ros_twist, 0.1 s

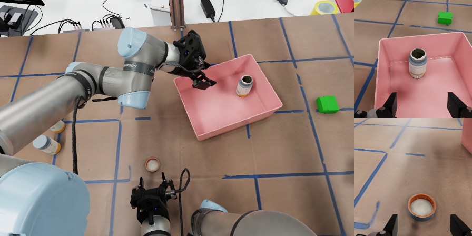R 310 102 54, 81 15 -57, 18 -98 -1, 67. L 621 -107 173, 13 -70 -70, -98 -18 0, 66. Camera 175 -23 820, 41 5 -91, -2 -100 -6

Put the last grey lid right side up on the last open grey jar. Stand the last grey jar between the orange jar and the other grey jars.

right_twist: {linear: {x: 0.000, y: 0.000, z: 0.000}, angular: {x: 0.00, y: 0.00, z: 0.00}}
right_gripper: {position: 0.067}
left_twist: {linear: {x: 0.020, y: -0.122, z: -0.061}, angular: {x: 0.00, y: 0.00, z: 0.00}}
left_gripper: {position: 0.067}
